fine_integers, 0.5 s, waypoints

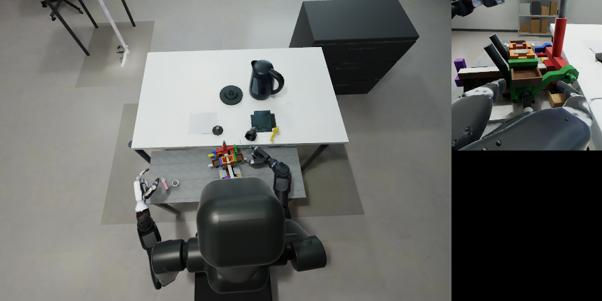R 466 -76 31, -9 98 -17, 100 9 1, 63, tips -1 90 170, -5 170 181, -10 98 117, -31 99 119, -48 100 120. L 330 376 161, 71 -70 2, 63 65 42, 52, tips -7 102 160, -6 177 167, 8 110 110, 33 113 109, 41 114 111. Camera 40 24 1092, 40 1 -92, -2 -100 -2
46646,-7650,3122,-12598,-13836,-10697,6300,-115,8964,16984,-480,17030,18081,-964,9769,11696,-3061,9886,11889,-4783,10038,12040,32989,37569,16074,8860,12817,-2789,5248,-747,10240,15969,-632,17722,16719,783,10954,10964,3266,11274,10934,4128,11426,11089

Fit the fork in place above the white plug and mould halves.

47566,-11105,4224,-14312,-14671,-11174,6963,-112,9046,16963,-477,16988,18090,-964,9769,11695,-3061,9886,11889,-4783,10038,12039,32984,37561,16083,8843,12805,-2794,4981,-748,10207,15973,-632,17754,16716,783,10954,10963,3266,11274,10934,4128,11426,11089
